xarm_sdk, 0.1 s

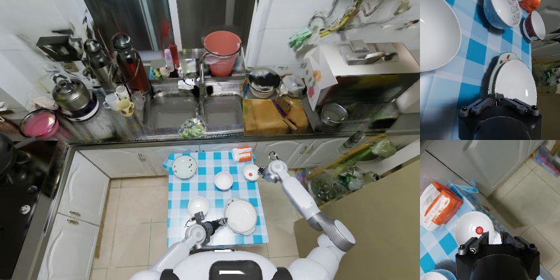R 538 -283 82, 26 3 -97, -63 -75 -19, 24. L 301 -66 39, 36 -58 -73, 13 -74 66, 2. Camera 76 44 1363, 49 -2 -87, -3 -100 1
right.set_servo_cartesian([537.9, -283.0, 81.5, -168.7, -9.8, -42.1])
right.set_gripper_position(228)
left.set_servo_cartesian([301.5, -66.4, 38.7, 138.1, -11.2, 19.7])
left.set_gripper_position(21)

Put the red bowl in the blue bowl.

right.set_servo_cartesian([536.7, -283.2, 79.9, -168.7, -9.8, -42.2])
right.set_gripper_position(240)
left.set_servo_cartesian([301.2, -65.7, 37.0, 138.3, -11.3, 19.6])
left.set_gripper_position(0)
